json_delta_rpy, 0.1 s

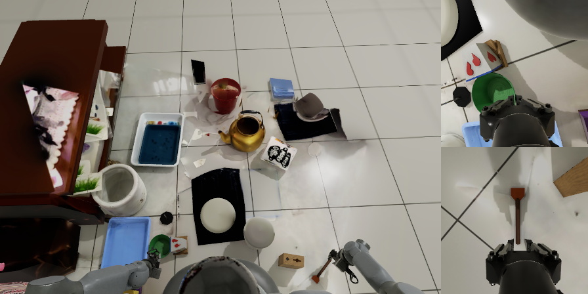R 194 -576 45, 0 0 -100, 73 68 0, 24. L 243 320 54, 33 -6 -94, -91 26 -33, 4. Camera 66 -1 1542, 48 -2 -88, -4 -100 0

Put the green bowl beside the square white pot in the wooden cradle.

{"left": {"position": {"x": 0.3, "y": -1.0, "z": -2.8}, "grip": 0.00}}
